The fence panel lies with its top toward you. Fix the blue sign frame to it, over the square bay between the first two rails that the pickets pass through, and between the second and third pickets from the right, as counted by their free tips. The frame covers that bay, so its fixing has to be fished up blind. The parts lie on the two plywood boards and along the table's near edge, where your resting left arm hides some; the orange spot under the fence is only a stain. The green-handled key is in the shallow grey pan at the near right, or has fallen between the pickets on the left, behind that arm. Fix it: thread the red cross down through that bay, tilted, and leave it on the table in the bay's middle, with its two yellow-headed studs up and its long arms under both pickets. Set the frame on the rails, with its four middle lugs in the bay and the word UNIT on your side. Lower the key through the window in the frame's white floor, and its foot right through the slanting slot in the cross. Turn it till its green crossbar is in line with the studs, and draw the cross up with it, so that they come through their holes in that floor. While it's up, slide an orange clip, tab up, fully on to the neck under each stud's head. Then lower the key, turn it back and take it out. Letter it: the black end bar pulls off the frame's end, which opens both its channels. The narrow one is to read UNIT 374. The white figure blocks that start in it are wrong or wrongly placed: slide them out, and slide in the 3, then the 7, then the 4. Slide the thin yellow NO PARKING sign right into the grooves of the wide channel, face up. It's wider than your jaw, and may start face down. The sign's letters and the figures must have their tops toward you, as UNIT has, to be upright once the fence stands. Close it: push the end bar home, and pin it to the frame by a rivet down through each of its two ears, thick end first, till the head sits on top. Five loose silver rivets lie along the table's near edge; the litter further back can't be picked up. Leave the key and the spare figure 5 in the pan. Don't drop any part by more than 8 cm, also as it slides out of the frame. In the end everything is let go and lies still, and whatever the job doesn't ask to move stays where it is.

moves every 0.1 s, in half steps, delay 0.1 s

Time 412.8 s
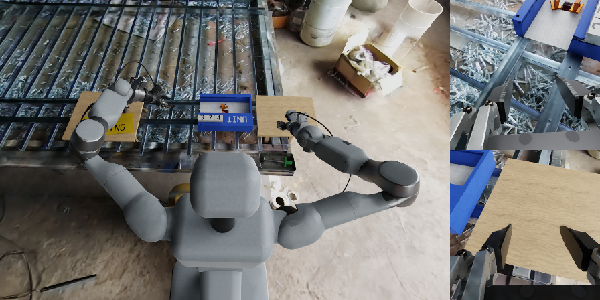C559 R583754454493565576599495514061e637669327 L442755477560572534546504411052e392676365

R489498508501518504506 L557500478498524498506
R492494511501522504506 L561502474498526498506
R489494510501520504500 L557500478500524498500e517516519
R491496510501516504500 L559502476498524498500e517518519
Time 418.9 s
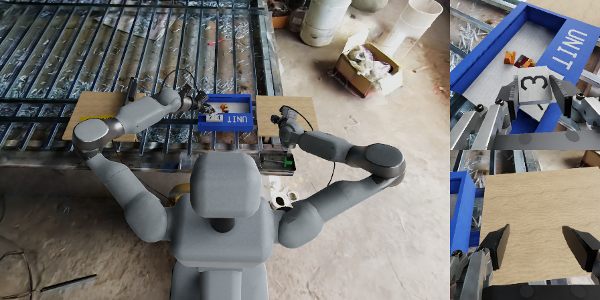C559 R581752458510564576599500487066e630665339 L496750466553570547566500425038e395674367

L583502484498468498490
L583504486498468500490e560490545
L582506491500466500490e573490549
L580508491500466500490
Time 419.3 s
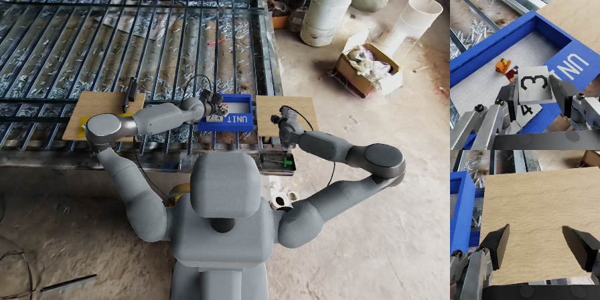C559 R581752458510564576599500487066e630665339 L509751466541571558582499443038e404675374

L580512491500466500490
L580512493500466500490
L576512496500466500490
L565508499500470498490e593536537
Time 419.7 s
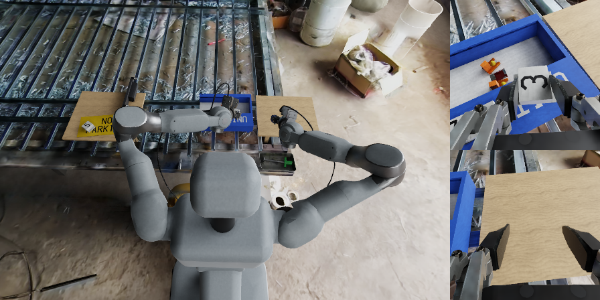C559 R581752458510564576599500487066e630665339 L525754465521571568596500471038e424677385

L549506500500480498490e565536524
L533516501500484498490
L525520502500488500490
L522522498498492500490
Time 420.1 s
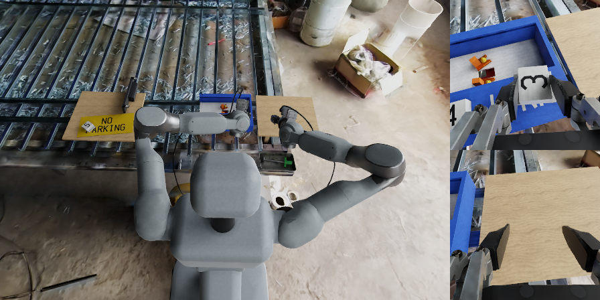C559 R581752458510564576599500487066e630665339 L533756465513570570598499482038e436682389

L514516502500492500490e523530506
L506514501e511530504
L506516499
L502512502
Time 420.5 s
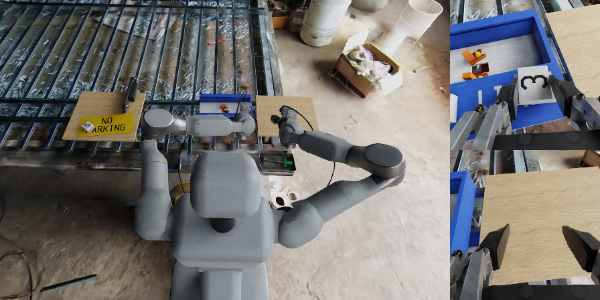C559 R581752458510564576599500487066e630665339 L535760465510571570599500486038e441687391

L502506500
L502508500
L502512500e498522500
L502510500e496524501
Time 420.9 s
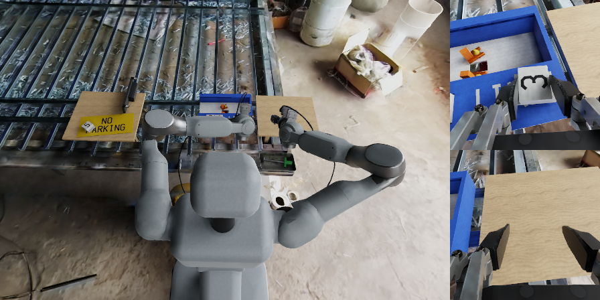C559 R581752458510564576599500487066e630665339 L535762465510570570599500487038e441688391

L500504498498500498515
L500502500498500498515
L500502500498500500513
hold
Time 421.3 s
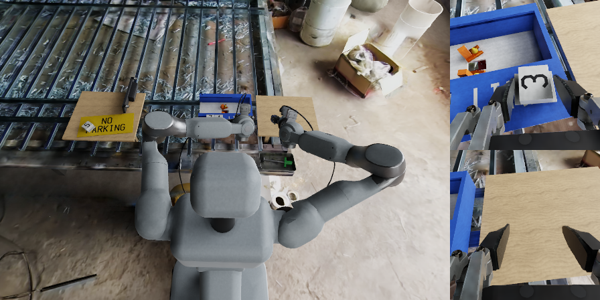C559 R581752458510564576599500487066e630665339 L535763465510571570599499487049e441691391

hold
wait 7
L499490496
L499478494
L498460490
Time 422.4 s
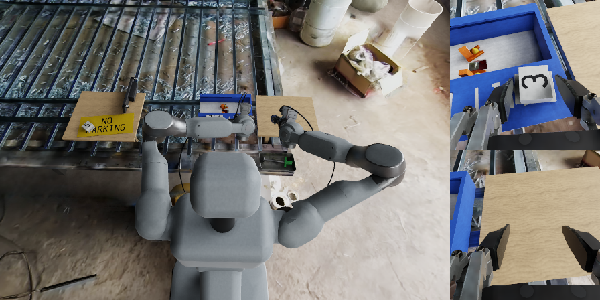C559 R581752458510564576599500487066e630665339 L535761464510571570599499487051e440689391

L496448488
L487454492502512500500
L477464494502522500500e431492485
L457484499500528500500e409504477
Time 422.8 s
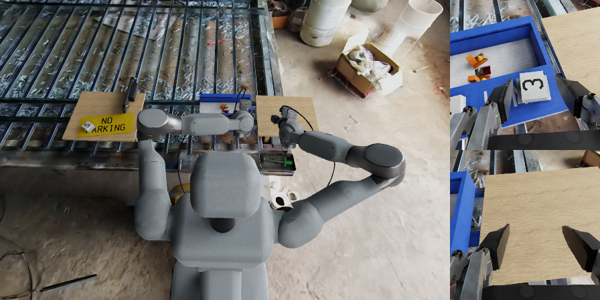C559 R581752458510564576599500487066e630665339 L532752463515571569598500479051e432686389

L459498497500534498500
L449508498500534500500
L449510498500534500500
R484500501 L447506501500534500500
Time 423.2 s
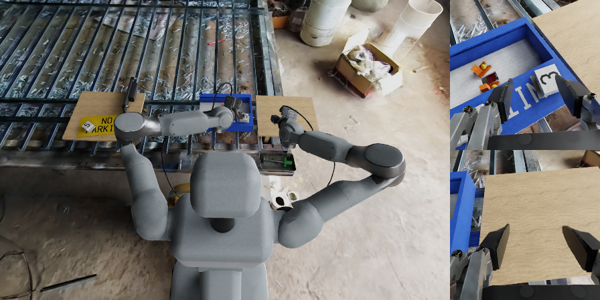C559 R581752458510564576599500487066e630665340 L526752463531570564590499457051e417686384

R470500501 L447508501500534502500
R445500501 L450506502500532502506
R429502498 L448506505500530500506e456470467
R445502497 L461504507500518500500e478464477
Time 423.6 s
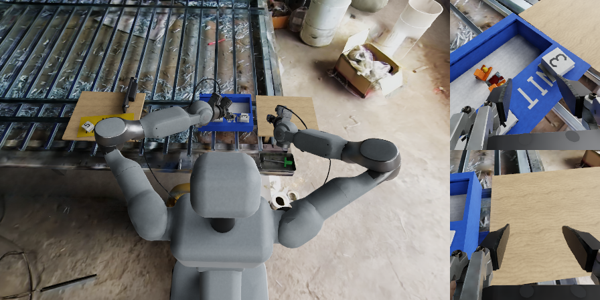C559 R574752459511564576599500486066e627664345 L517752462547570553575499434055e404685376

R447502499e481506534 L463506510500512502500
R439502498e473508543 L474504502500520502500
R421500499 L461506507500520502500
R447502499 L471504507500512500500e494474489
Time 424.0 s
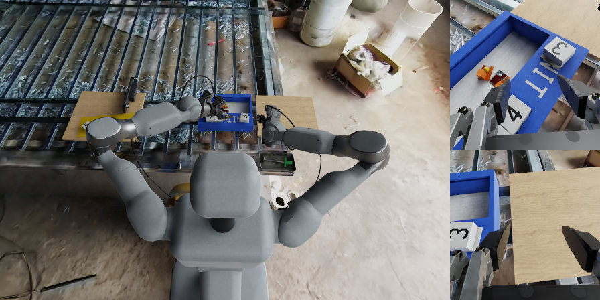C559 R562752459511564576599500486066e621663353 L511753462555570546565499424057e400680373

R447500499 L471504507500512500500e499470492
R439500500 L470504503500520502500
R423498501e456512550 L463504508500520502500
R451500500e475516533 L471504509500510500500
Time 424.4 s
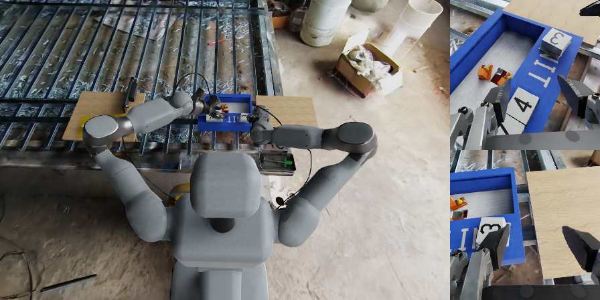C559 R550752459511564576599499486066e613662361 L507753462560570538554499416057e399676371

R447502501 L465504508500516500500
R439500502 L460506501500530500500e504492501
R452500502 L462506512502516502500e504492501
R472500503 L462506512502518502505
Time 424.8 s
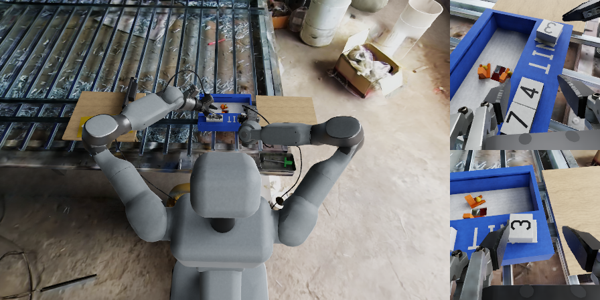C559 R537752459510564576599500487066e606663368 L499754463565570528540499409057e399675371

R474500502 L461504498500532500505
R478498500e488512514 L461508510500516502500
R494500499e499512506 L465510512500514502500
L471508499500524500500
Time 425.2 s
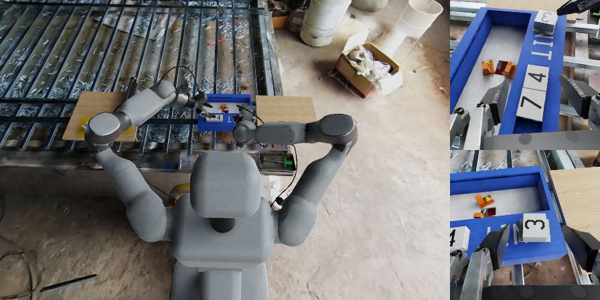C559 R534752459510564576599500487066e603664370 L494754463569570518525500403061e401676372

L463508510500518502500
L475508508500508502500
L483506505500508500500
L484508499500512500500
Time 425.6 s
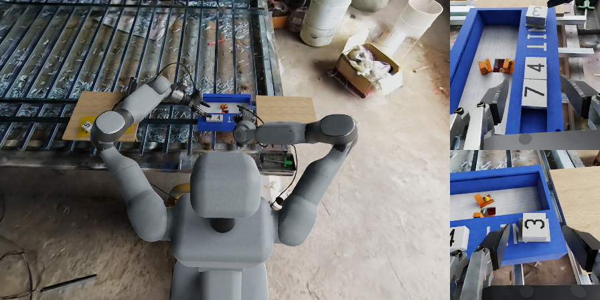C559 R534752459510564576599500487066e603664370 L490754463571570509513500401061e404677375

L480510503500512502500
L482508501500512502500
L480508503500510502500
L480508501500510500500
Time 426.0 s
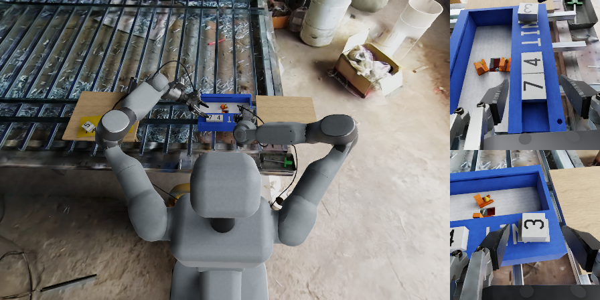C559 R534752459510564576599500487066e603665370 L487754463571570503504500400061e407679377

L486508500500506500500
L492506501
hold
L500504498
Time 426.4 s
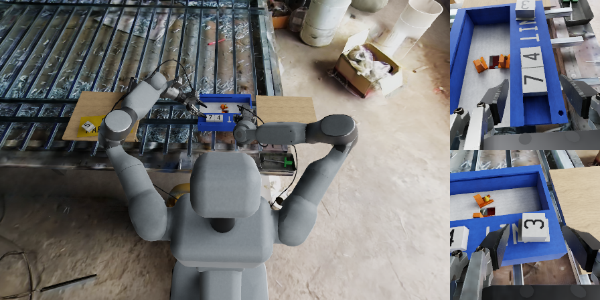C559 R534752459510564576599500487066e603665370 L485755463572570501501500400061e408680378

hold
hold
hold
hold
R501506506500502500486 L512524500498500500490
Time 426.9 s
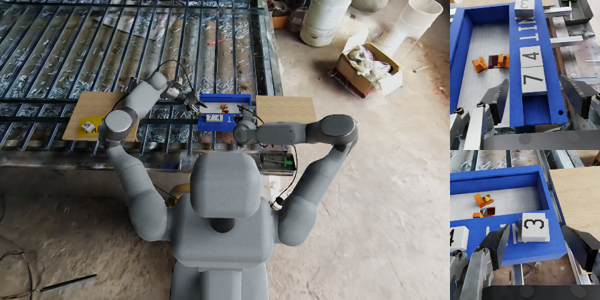C559 R534752459510564576599500487066e603665370 L485755463571570501501500400061e409681379

R502512512500502500486 L524542498498500500490
R500510510500500500490 L522536496498500500493
R501518516 L512522496
R501524520 L508516499
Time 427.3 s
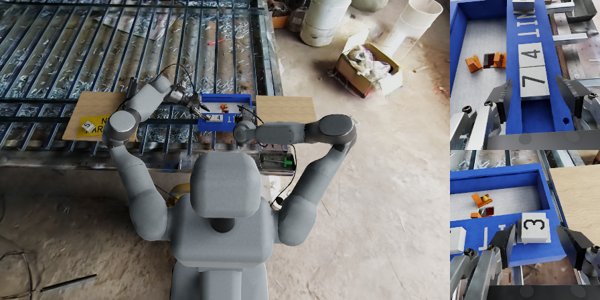C559 R534754460510565576599500487053e603666371 L488761463571570500501499400052e410683380

R505524517 L510514498
R503518516 L510514498
R502516514 L508514499
R502514512 L506514499
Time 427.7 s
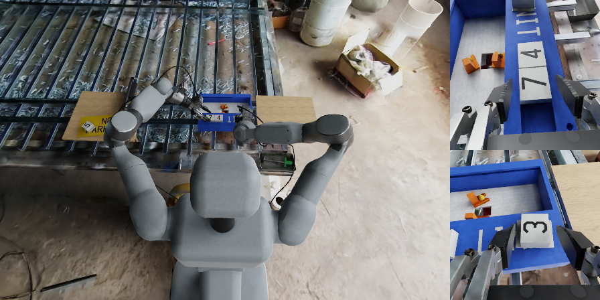C559 R535758463510565576599500487053e602668373 L490764463571570500501499400052e411684381

R499508508 L504510499
R499508508 L502504500500500500460
R500510510 L502502500500500500460
R502512510 L500502500500500500460
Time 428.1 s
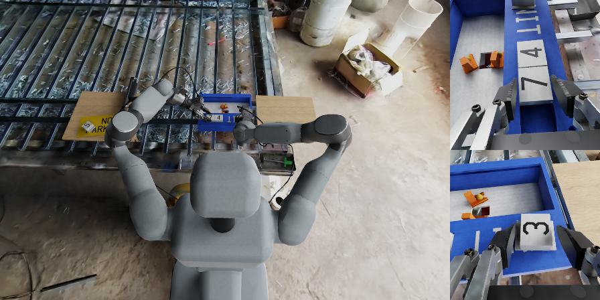C559 R535761465510565576599500487053e601669374 L490765463571570500501499400038e411685381

R499508508 L500502500500500500463
R499504504502500500460 L500502500500500500463
R499500504502500500460 L500502500500500502463
R498500500500500500460
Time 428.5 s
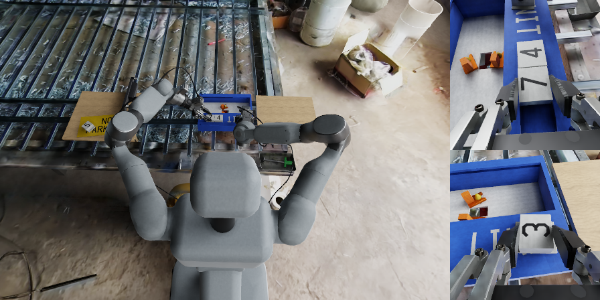C559 R535762466511564576599500487040e601670374 L490765463571570500500499400038e411685381

R498500500500500500463
R498500500500500500463
R498500500500500500463
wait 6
R502472500 L484500501
R504444501500498500490 L469500499
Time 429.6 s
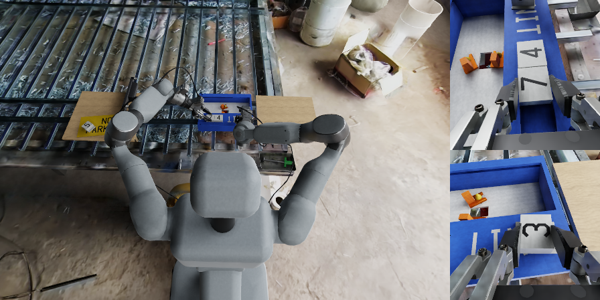C559 R535761465511565575599499487038e602669373 L490765463571571500500500400038e411685381

R515444504504486499490 L441500500
R525466504504474501490 L423500501
R544492497504468499490e587514435 L419500501
R548496498506466499490e589522426 L421500503
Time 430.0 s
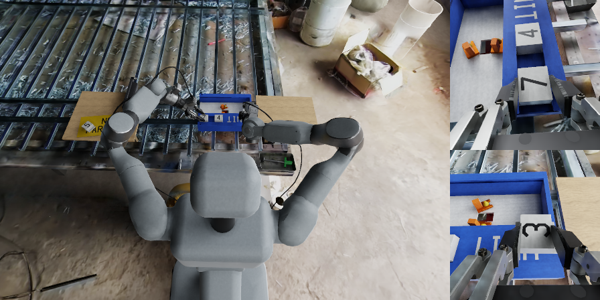C559 R538753467500563578600499501038e609667366 L480765462571571500500500400038e408685379

R532504495500482500490 L452500502
R530500497500480500490 L452498502
R528494499504466501490 L441494500
R555500503504470501490 L452464502500496498490
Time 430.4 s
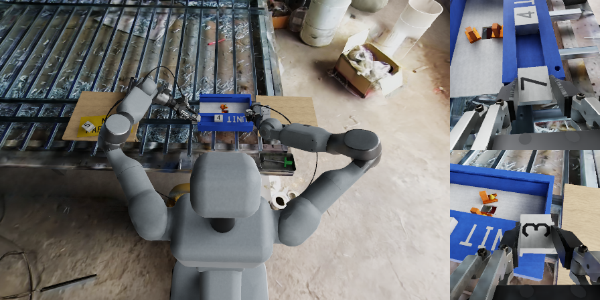C559 R544753466480561577597499526038e623670354 L467765462570571499500499400038e405685377

R545500503502470500490 L480436503
R531498505502480500490 L502440502
R534496507502480500490 L529458503502486498490
R529498501500468498490 L553470499500470498490
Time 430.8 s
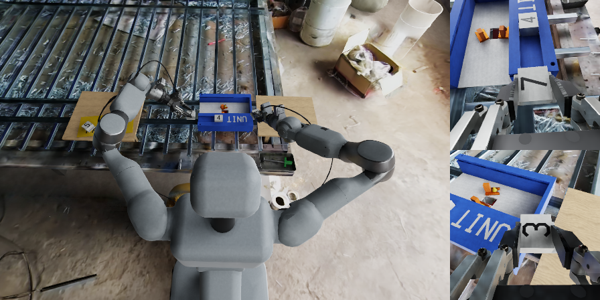C559 R549753465466560572590499543038e629672346 L465757464570571503505499400038e402682375

R544496507500468498490e517518479 L571470488500468498490
R542496509500468498490e511516490 L581474485499470496490
R530498509500482500490 L554480483499484496490e474500478
R528496510502482498490 L552480485499482496490e476506480
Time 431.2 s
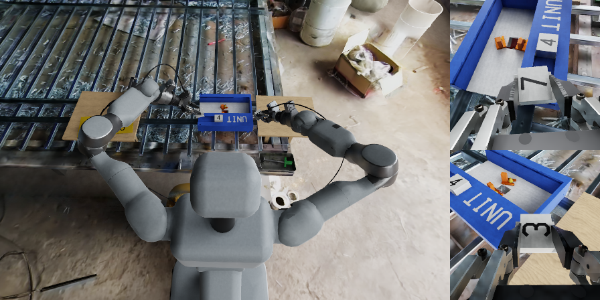C559 R554753465450561561577499564038e632674343 L477754464567571520528500404038e395676368

R520498501500468498490 L563478500501468496490
R526500510500482498490 L556482485499484496490
R528500512500484498490 L558480484500484498490
R520502501498468498490 L561482502500468498490
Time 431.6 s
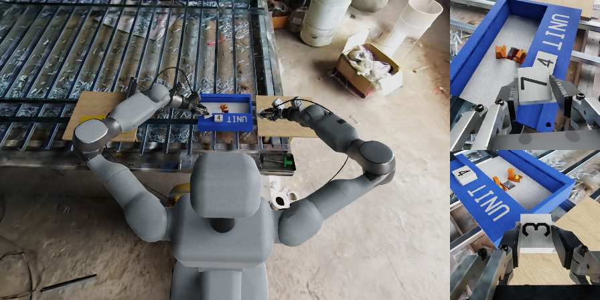C559 R557753465440562552565499576038e630674346 L486752464563571532545500411038e393677365

R534500509499466496490 L585480488501468496490
R538502512499468496490 L587486488502468498490
R536502510499466496490 L586494484500468498490
R536502512499466496490e457536562 L587494486499468496490e549488539
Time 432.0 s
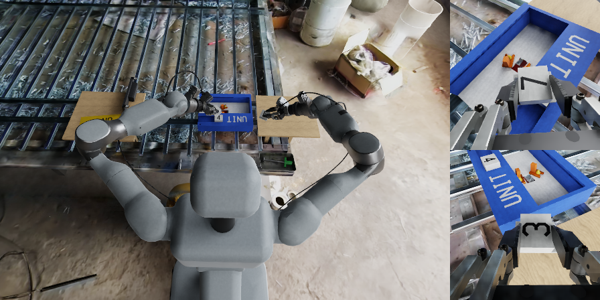C559 R561753463429563532541500591038e624675355 L499750466551571549569501427038e395677368

R533500513499472496490e458540556 L583500488499466496490e560486545
R529500514502478498490 L580502493500466500490
R522500511502484500490 L582506493500466498490
R518500511500490500490 L584506494499466496490
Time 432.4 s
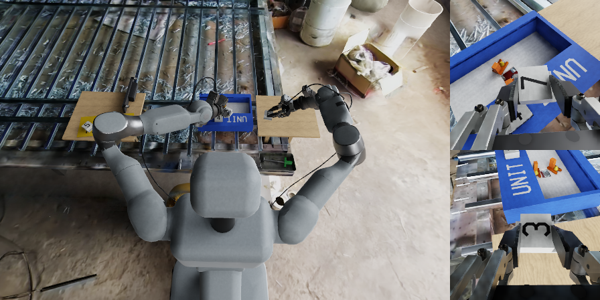C559 R565753463425564515519500598038e615682367 L516752465533571562588501452038e410676378

R511500508 L554504495499482496490
R505498507 L551502500500480498490
L552506508500466498490
L560504494499482496490e565528528
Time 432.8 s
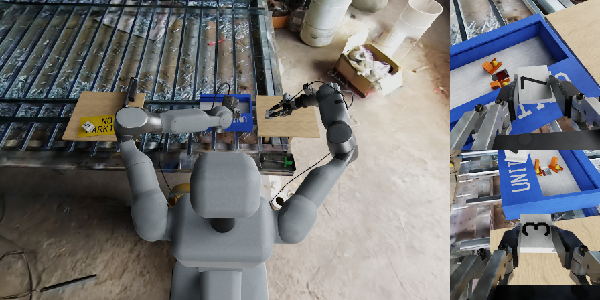C559 R567753464425565513517500598038e612684370 L524754465522571567595501468038e423678385

L543504501499482496490e554534519
L536508508499476496490
L552510497499482496490
L525504504500488498490
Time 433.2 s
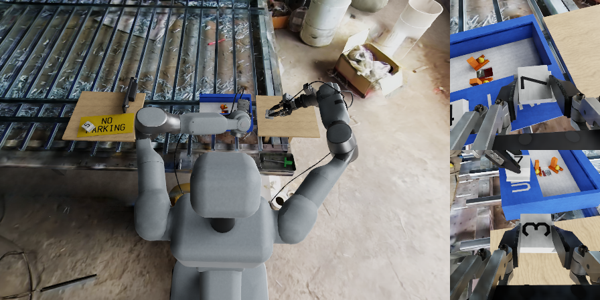C559 R567753464425565513517500598038e612684370 L535756464511571570599500483038e437684390

L511510504499494496490
L503516504e501528504
L504518501e500532502
L504516501
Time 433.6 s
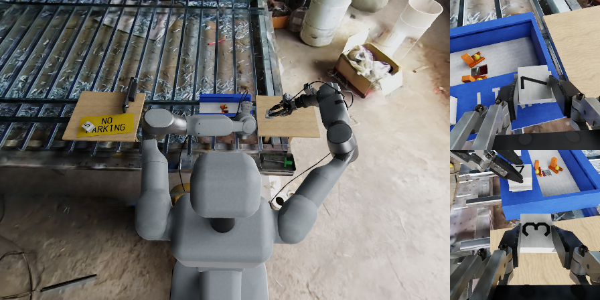C559 R567753464425565513517500598038e612684369 L536759464510571570599500486038e441687391

L501512504
L502512502
L502512502
L502512502
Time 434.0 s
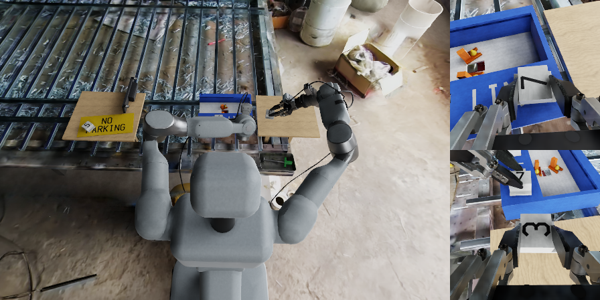C559 R567753464425565513517500598038e612684369 L536762465510571570599500486038e442690391

L503506504500498498515e500516500
L500502502500498498515e500514500
L502502500498498498513
L502496502500500498505
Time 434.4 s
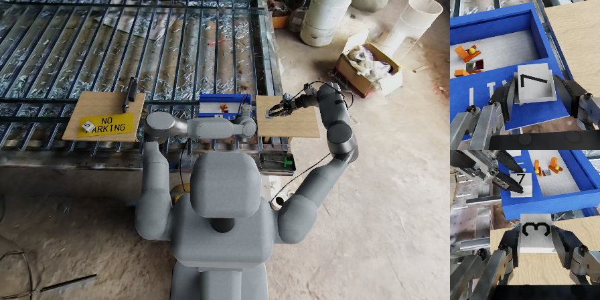C559 R567753464425565513517500598038e612684369 L536763465509571570599500487051e442692391

L502498502
hold
hold
hold
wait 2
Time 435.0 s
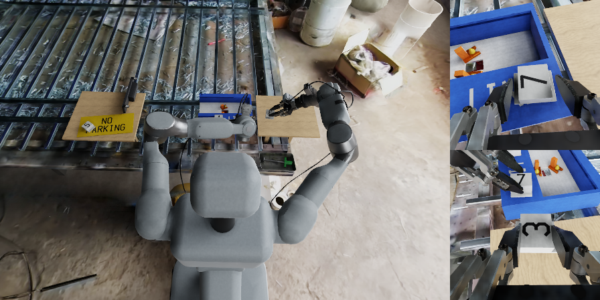C559 R567753464425565513517500598038e612684369 L536763465510570570599500486052e442692391

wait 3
L500488498
L499478496
L499458492
L498446490
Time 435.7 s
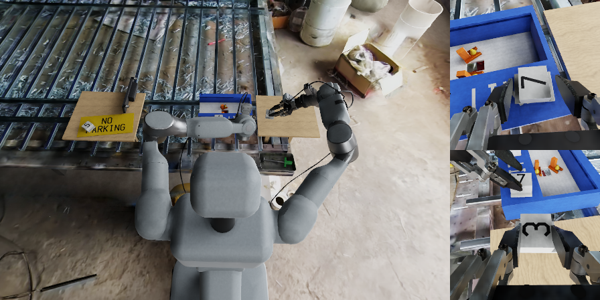C559 R567753464425565513517500598038e612684369 L536760464510571570599499487052e440690391

L490450491500512500500
L481462495500522500500
L464482502502528500500e418500481
L466492502502534500500e413508476
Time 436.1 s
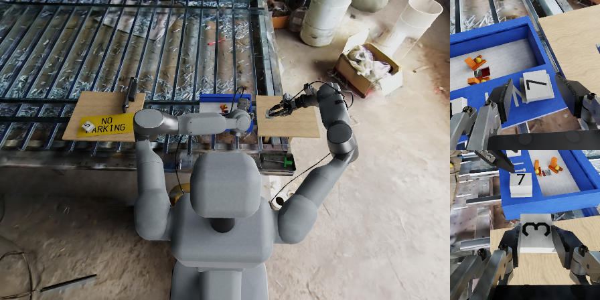C559 R567753464425565513517500598038e612684369 L534752463518571568597499475052e432686389

L459506499500534500500
L462504500500534502500
L458506501500534502500
L458502505500534502500
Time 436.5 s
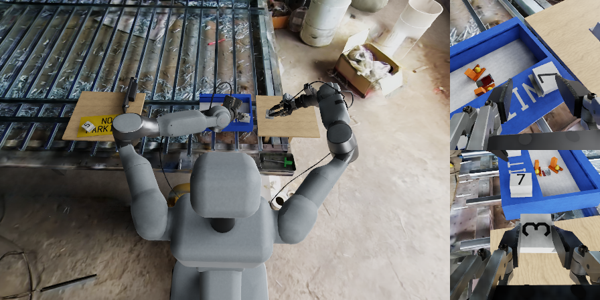C559 R567753464425565513517500598038e612684369 L526752462538570560585499447052e414686382

L454506506500532502505
L455504507500532502505
L451506508500532502505e467460473
L451502512500532500500e478454477
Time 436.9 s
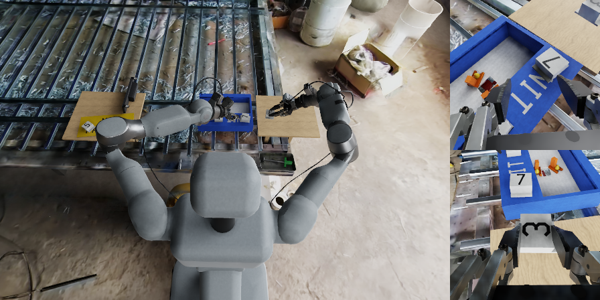C559 R567753464425565513517500598038e612684369 L520753461552570549570498429056e405685377

L448504515503532504500
L448504517502530502500
L452504514500530502500
L450504516502530502500e506482501
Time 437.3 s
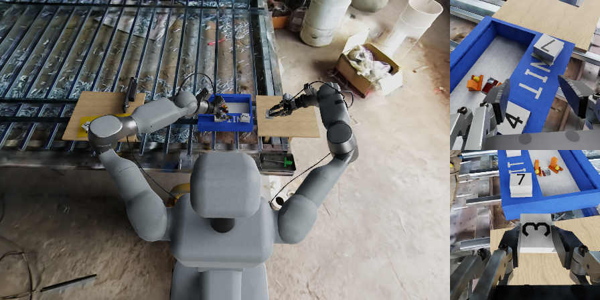C559 R567753464425565513517500598038e612684369 L513754461563570534549498413058e401679374

L452502516502532502500
L452506514501532504500
L468502517502516502500
L472504517502514502505
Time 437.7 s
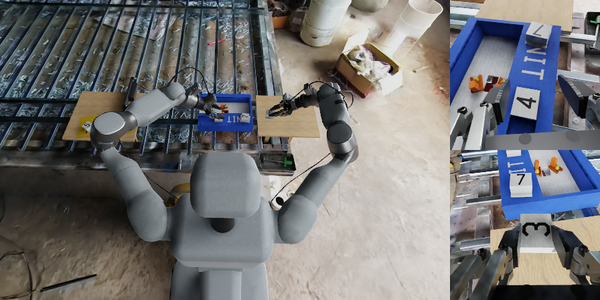C559 R567753464425565513517500598038e612684369 L505754462569570519527499404058e404677375

L476506502500522502505
L470506513500518502500
L480504511500508502500
L483506509500506502500
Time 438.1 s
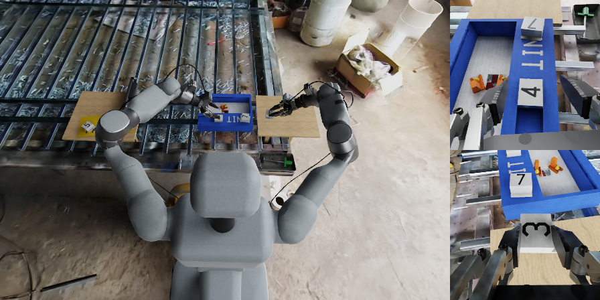C559 R567753464425565513517500598038e612684369 L500754462571570510514499401062e407679377

L486504502500512500500
L483506507500514500500
L481506509500512502500
L481504509502512502500
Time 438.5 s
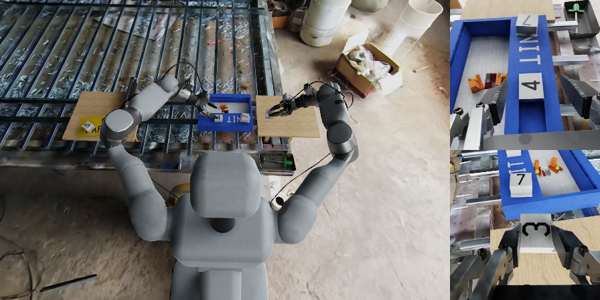C559 R567753464425565513517500598038e612684369 L498754462572570503505499400062e410680379

L487502506502508502500
L493504507
L499504504
L498504502
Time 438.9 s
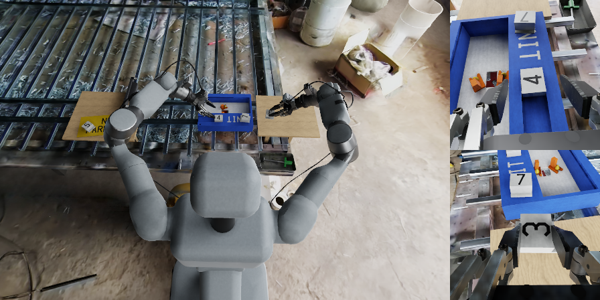C559 R567753464425565513517500598038e612684369 L496755463571570500500500400062e412681381

hold
hold
L506518501500498500490
L516530499498498500490
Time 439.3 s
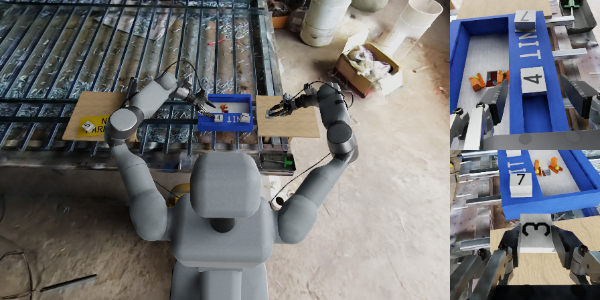C559 R567753464425565513517500598038e612684369 L496755463571570501501500400061e412681381

L519534493498500500492
L516526497
L512520498
L512518498
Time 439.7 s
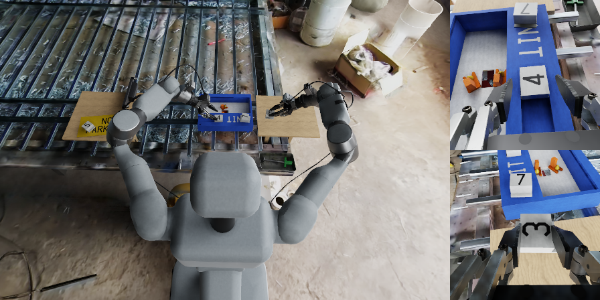C559 R567753464425565513517500598038e612684369 L499761463571570500501500400052e413684382

L510514498
L504508499
L506508499
L508512501
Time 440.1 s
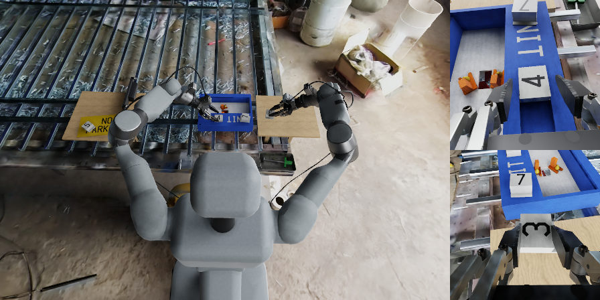C559 R567753464425565513517500598038e612684369 L500763463571570500501500400052e414685382

L508514501
L504510501
L502504502500500500460
L500502502500500500460
